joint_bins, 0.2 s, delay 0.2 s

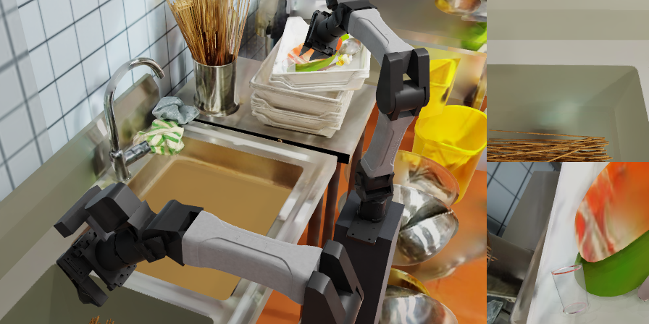R joints -47 78 83 -44 -5 31, 276 -548 530, 59 -50 -64, -81 -38 -45, 29. L joints 1 71 73 -41 0 0, 338 311 497, 76 1 -65, 2 -100 0, 72. Camera -166 816 1287, 33 -71 -62, -91 -42 0

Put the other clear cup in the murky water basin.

128 128 128 127 129 128 96 128 128 128 128 128 128 252
